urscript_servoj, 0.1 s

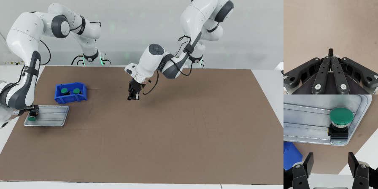R joints -18 40 0 -72 -14 81 -22, 543 -651 82, -58 -8 -81, 14 -99 0, 62. L joints -19 22 -33 -104 -1 142 35, 510 -81 136, 8 -36 -93, -97 -24 1, 0. Camera 1034 -24 881, -60 1 -80, 0 100 1
servoj([-0.3107, 0.7052, 0.0052, -1.2625, -0.2467, 1.4169, -0.3922]) # right
rq_move(75) # right
servoj([-0.3276, 0.3885, -0.5678, -1.8188, -0.0155, 2.4829, 0.6151]) # left
rq_move(255) # left

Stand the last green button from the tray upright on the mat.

servoj([-0.3205, 0.6976, -0.0022, -1.2953, -0.2491, 1.4448, -0.4005]) # right
servoj([-0.3276, 0.3885, -0.5678, -1.8189, -0.0152, 2.4829, 0.6133]) # left
